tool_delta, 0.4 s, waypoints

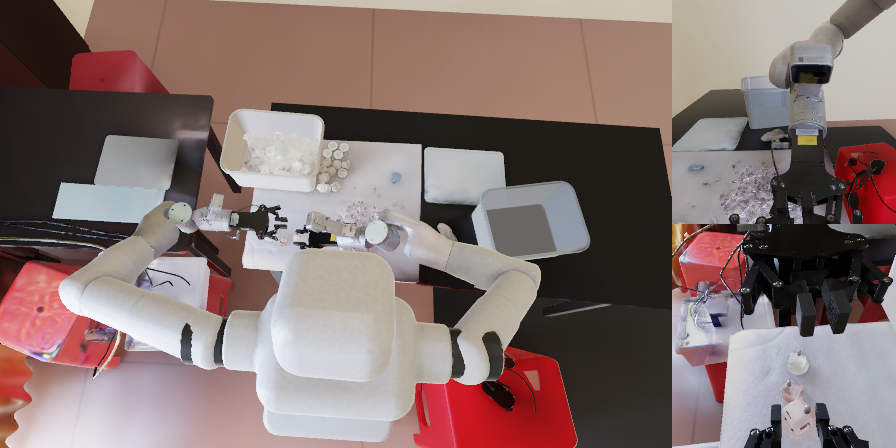R -81 1132 320, -84 52 14, 15 -2 99, 28. L -124 1053 337, 100 -1 -5, -5 -1 -100, 12. Camera 1219, 1 95 30, 100 -2 0

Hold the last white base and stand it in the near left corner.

R466492525496494504484 L502499501500500500501
